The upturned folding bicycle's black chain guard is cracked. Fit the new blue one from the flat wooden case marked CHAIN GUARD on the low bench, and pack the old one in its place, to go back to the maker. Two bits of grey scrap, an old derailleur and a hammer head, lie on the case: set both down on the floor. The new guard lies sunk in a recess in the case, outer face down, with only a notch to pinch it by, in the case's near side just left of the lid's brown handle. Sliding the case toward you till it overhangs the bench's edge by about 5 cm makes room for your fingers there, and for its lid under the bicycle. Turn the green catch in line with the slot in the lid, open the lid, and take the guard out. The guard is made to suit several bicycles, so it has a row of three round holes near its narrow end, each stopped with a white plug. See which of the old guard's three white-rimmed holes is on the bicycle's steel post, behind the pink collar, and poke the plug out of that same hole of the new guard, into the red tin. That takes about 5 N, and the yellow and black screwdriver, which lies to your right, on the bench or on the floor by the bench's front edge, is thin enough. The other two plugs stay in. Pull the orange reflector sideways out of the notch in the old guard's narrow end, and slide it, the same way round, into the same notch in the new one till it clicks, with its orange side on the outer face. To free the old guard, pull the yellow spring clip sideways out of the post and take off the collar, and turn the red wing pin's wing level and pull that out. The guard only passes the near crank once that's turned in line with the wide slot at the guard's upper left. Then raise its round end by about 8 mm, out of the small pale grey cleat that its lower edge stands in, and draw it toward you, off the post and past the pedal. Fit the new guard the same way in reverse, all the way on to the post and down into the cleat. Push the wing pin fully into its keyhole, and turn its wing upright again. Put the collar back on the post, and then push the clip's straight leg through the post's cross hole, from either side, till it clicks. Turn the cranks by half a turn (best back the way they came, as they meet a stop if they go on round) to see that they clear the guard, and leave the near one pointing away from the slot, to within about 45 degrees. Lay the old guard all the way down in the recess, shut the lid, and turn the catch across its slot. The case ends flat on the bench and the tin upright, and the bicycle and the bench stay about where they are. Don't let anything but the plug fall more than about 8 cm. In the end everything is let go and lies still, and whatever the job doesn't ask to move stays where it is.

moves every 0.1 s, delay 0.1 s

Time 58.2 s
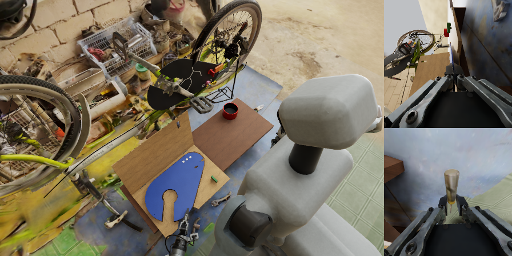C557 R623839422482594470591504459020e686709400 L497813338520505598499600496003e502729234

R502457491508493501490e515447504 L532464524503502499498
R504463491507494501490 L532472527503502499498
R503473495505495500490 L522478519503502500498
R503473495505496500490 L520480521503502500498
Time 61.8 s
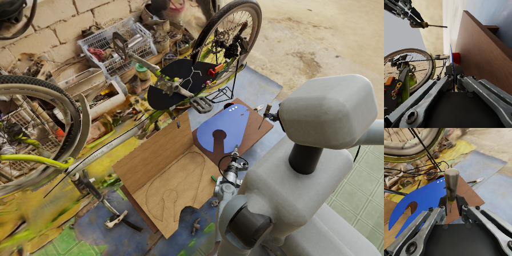C557 R599771453457562566590528532020e703683367 L562795419526513595498599487003e528755262

R485493515510497503490 L496508516
R484494515510497502490e496516510 L497504506
R478489522514495503490e494521515 Le493500502
R483491518511496503490 Le491499501
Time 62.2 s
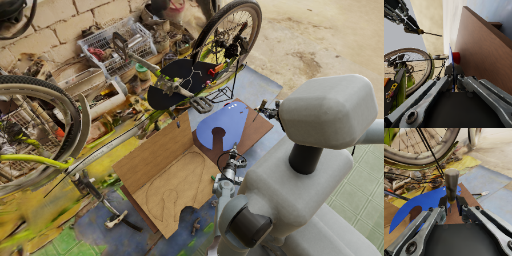C557 R592767460451547573587525542020e702689372 L561797424527513596498599487004e528757267

R483494518510495502490
R478493522512493501490
R479493523511494501490
R478497524508493499490
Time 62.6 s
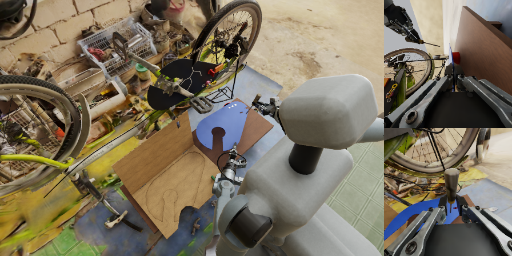C557 R584764468444534575583519553020e699695380 L561797424527513595497599487004e526757267

R475499526507491497490
R473498529508490496490 Le491499501
R484499519505494498490e492509516 Le490499502
R484504518501493495490e491504518
